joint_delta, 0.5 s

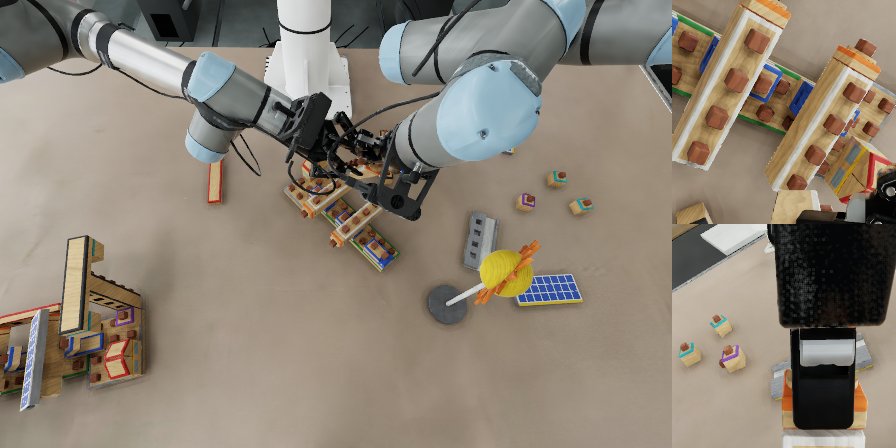R joints 26 -49 79 -17 106 39, 426 104 188, 18 82 -54, 81 -43 -39, 32. L joints -49 -140 -90 -54 -148 -13, 460 126 237, -47 -14 -87, -32 -90 31, 31. Camera 800 5 697, -43 7 -90, 6 100 5

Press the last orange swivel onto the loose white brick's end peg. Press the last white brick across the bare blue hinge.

R501500499503499500468 L498497499510499507469
